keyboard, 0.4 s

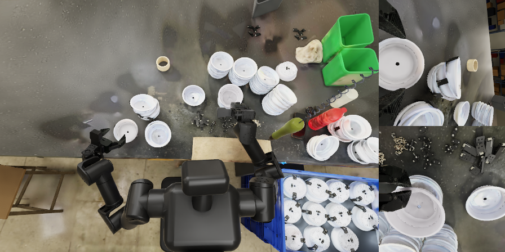R 269 1080 459, -2 86 52, 1 -52 86, 6. L -401 1087 312, 30 60 74, 93 -1 -36, 95. Camera 1215, 1 95 30, 100 -1 0

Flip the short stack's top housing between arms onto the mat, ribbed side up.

R> a60 r31 s75 i2 q12 j5 x6
